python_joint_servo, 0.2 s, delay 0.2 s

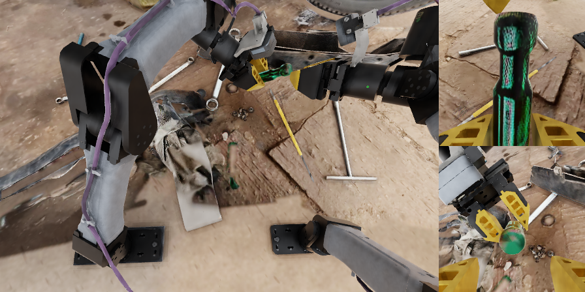R joints -13 73 62 -40 -53 -16, 326 -178 256, 55 69 -46, 56 -72 -42, 52. L joints -28 138 129 -74 62 80, 364 -113 193, -35 -81 -47, -92 39 3, 25. Camera 59 4 584, 33 -3 -94, -3 -100 2
right.servo_j([-0.228, 1.273, 1.086, -0.690, -0.927, -0.277])
right.gripper.move(0.052)
left.servo_j([-0.482, 2.402, 2.250, -1.288, 1.081, 1.393])
left.gripper.move(0.025)

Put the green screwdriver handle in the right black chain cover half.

right.servo_j([-0.177, 1.289, 1.053, -0.601, -0.891, -0.221])
left.servo_j([-0.483, 2.411, 2.256, -1.294, 1.074, 1.398])
left.gripper.move(0.019)
